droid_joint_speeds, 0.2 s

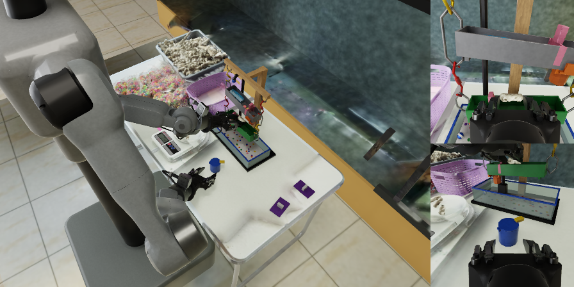R joints -54 42 -53 88 42 24 32, 347 -119 39, 77 39 -50, 46 -89 1, 56. L joints 52 -88 13 -73 -25 7 -40, 560 -33 143, 90 -3 -43, 0 -100 8, 48. Camera -15 -706 1059, 35 53 -77, 83 -55 0

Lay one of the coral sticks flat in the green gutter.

[0.00, 0.00, 0.00, 0.00, 0.00, 0.00, 0.00, 0.37, -0.01, 0.02, 0.01, 0.00, -0.01, 0.01, 0.02, 0.32]
